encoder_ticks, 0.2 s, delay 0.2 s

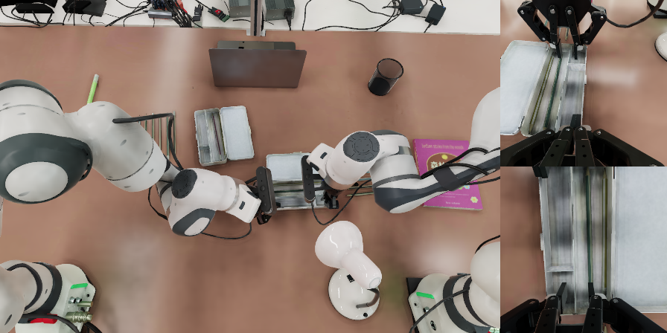R joints -34 43 71 -145 -75 136 3, 298 -215 28, 5 1 -100, 100 8 5, 32. L joints -37 41 -26 -133 6 208 26, 251 -66 40, 9 -66 -74, -99 -13 0, 0. Camera -23 14 965, 39 0 -92, 3 -100 1
1660,2542,2851,399,1198,3600,2078,32,1631,2519,1752,529,2117,4419,2340,0

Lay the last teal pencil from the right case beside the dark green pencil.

1652,2559,2880,439,1280,3554,1996,31,1632,2521,1753,527,2116,4410,2339,0
